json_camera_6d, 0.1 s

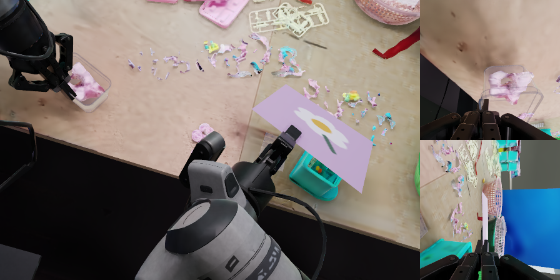R 132 -8 807, 58 -59 56, 30 -49 -82, 3. L -245 -83 853, 40 63 66, 63 -72 31, 2. Camera 861, 15 -36 -92
{"right": {"position": [0.132, -0.008, 0.807], "rotation": [-0.762, -0.639, 0.107, 0.297, -0.492, -0.819], "gripper": 0.003}, "left": {"position": [-0.245, -0.083, 0.853], "rotation": [-0.668, -0.295, 0.683, 0.628, -0.716, 0.306], "gripper": 0.002}}

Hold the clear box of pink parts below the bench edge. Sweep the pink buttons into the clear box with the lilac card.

{"right": {"position": [0.136, 0.004, 0.810], "rotation": [-0.773, -0.620, 0.137, 0.286, -0.533, -0.796], "gripper": 0.000}, "left": {"position": [-0.242, -0.080, 0.853], "rotation": [-0.682, -0.309, 0.663, 0.616, -0.731, 0.293], "gripper": 0.000}}
